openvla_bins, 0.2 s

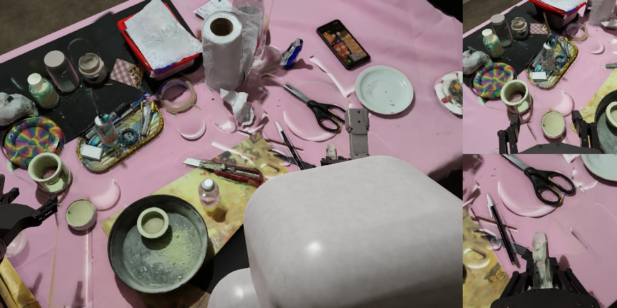R 236 14 1018, -2 -23 97, 100 -1 2, 21. L -385 84 866, 14 -49 86, 98 17 -7, 72. Camera 1034, 0 -42 -91

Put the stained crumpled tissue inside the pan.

89 148 119 128 107 83 0 128 128 128 128 128 128 255
